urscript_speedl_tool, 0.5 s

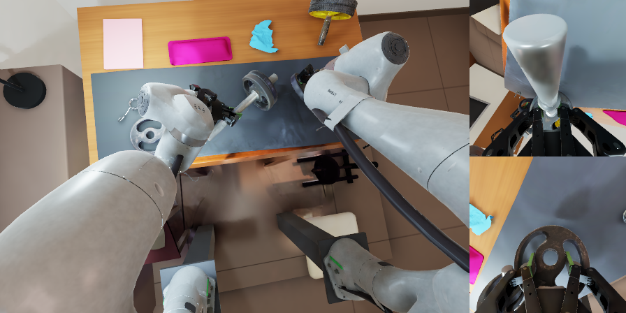R 317 663 313, -8 98 19, 71 20 -68, 63. L 50 664 214, 64 75 16, -61 37 69, 28. Camera 737, 7 99 8, 100 -7 0

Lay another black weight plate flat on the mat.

speedl(in_tool([-0.012, 0.105, 0.026, -0.26, 0.70, -0.01]), a=5) # right
rq_move(188) # right
speedl(in_tool([0.000, 0.000, 0.000, 0.00, 0.00, 0.00]), a=5) # left
rq_move(254) # left
